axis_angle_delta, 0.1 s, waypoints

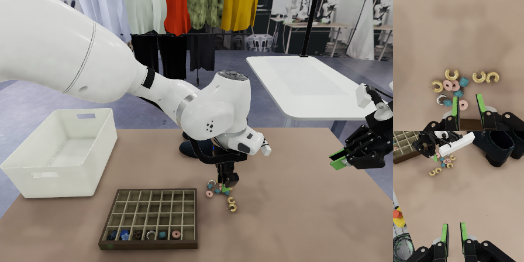R 310 -339 207, 22 53 -82, 92 -38 0, 22. L 373 -77 58, 0 -1 -100, -97 -25 0, 32. Camera -95 4 577, 82 0 -57, 0 -100 0

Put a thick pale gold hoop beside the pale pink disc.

right position: 0.0 0.0 0.0; rotation: -0.06 0.45 -0.89 0.1; gripper: 2.2
left position: 3.1 -3.1 0.1; rotation: 0.47 0.67 0.58 0.7; gripper: 3.2
